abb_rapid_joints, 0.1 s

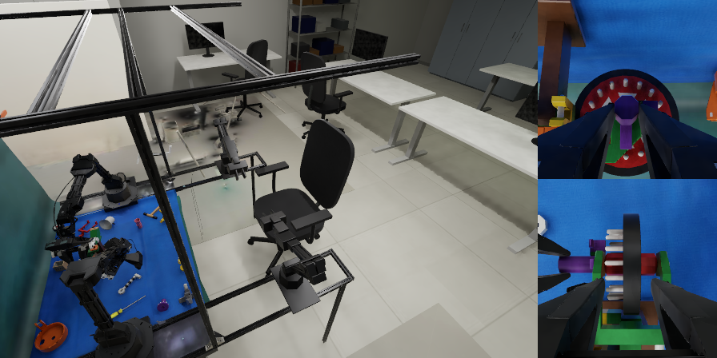R joints -14 26 -17 4 49 -11, 130 103 177, 6 50 -86, 99 -10 1, 31. L joints -14 7 33 50 61 55, 67 130 108, 71 -8 -70, 11 99 -1, 15. Camera -346 1033 1182, -32 -70 -63, -91 42 0
T_ROB_R: MoveAbsJ [-13.5,26.4,-16.6,4.0,49.1,-10.6], vmax, fine, tool0;
T_ROB_R: g_MoveTo 30.8;
T_ROB_L: MoveAbsJ [-13.6,6.8,33.4,49.9,60.7,54.7], vmax, fine, tool0;
T_ROB_L: g_MoveTo 14.9;

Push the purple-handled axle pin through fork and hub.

T_ROB_R: MoveAbsJ [-13.6,26.2,-16.8,4.1,49.3,-10.6], vmax, fine, tool0;
T_ROB_R: g_MoveTo 31.9;
T_ROB_L: g_MoveTo 0.3;
